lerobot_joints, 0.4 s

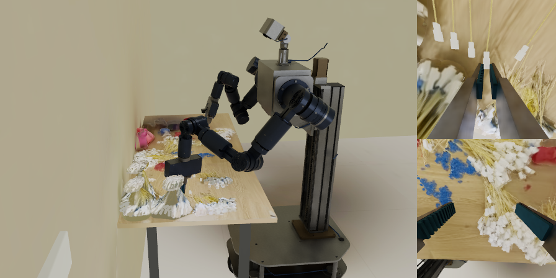R joints 121 -67 61 132 35 -127 -131, 315 -430 128, 31 1 -95, 0 -100 -1, 92. L joints -124 -99 135 -79 -18 103 12, 480 201 35, 8 -7 -99, -88 -48 -4, 9. Camera 522 1777 855, -10 -93 -34, -99 10 0
{"right_j1.pos": 121.2, "right_j2.pos": -66.5, "right_j3.pos": 60.9, "right_j4.pos": 132.4, "right_j5.pos": 34.8, "right_j6.pos": -127.4, "right_j7.pos": -131.0, "right_grip.pos": 100, "left_j1.pos": -124.1, "left_j2.pos": -98.8, "left_j3.pos": 135.3, "left_j4.pos": -79.2, "left_j5.pos": -18.4, "left_j6.pos": 102.6, "left_j7.pos": 12.2, "left_grip.pos": 10}

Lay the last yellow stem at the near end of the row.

{"right_j1.pos": 121.2, "right_j2.pos": -66.5, "right_j3.pos": 60.9, "right_j4.pos": 132.4, "right_j5.pos": 34.8, "right_j6.pos": -127.4, "right_j7.pos": -131.0, "right_grip.pos": 100, "left_j1.pos": -123.0, "left_j2.pos": -98.6, "left_j3.pos": 135.6, "left_j4.pos": -78.1, "left_j5.pos": -17.7, "left_j6.pos": 100.3, "left_j7.pos": 12.9, "left_grip.pos": 0}
